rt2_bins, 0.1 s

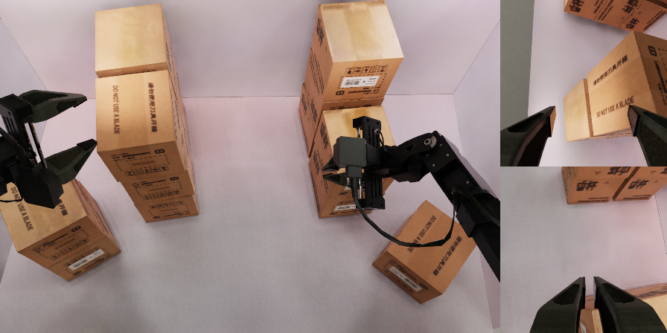R 343 -139 287, 21 61 -76, 97 -2 25, 6. L 349 247 439, 69 -63 -36, -45 2 -89, 69. Camera 11 1 985, 44 0 -90, 0 -100 0

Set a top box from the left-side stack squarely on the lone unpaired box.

0 137 148 131 130 126 133 233 131 137 120 129 132 134 0
